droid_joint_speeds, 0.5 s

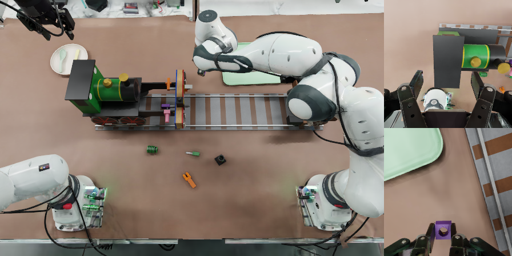R joints 39 51 3 -71 -2 125 149, 572 -24 73, 2 2 -100, -96 28 -1, 24. L joints 18 -22 -24 -114 -8 95 -4, 444 452 457, 0 0 -100, 3 -100 0, 70. Camera -92 21 1039, 35 1 -94, 0 -100 -1

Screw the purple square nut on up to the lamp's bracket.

[0.00, 0.00, 0.00, 0.00, 0.00, 0.00, 0.00, 1.00, 0.00, 0.00, 0.00, 0.00, 0.00, 0.00, 0.00, 0.18]
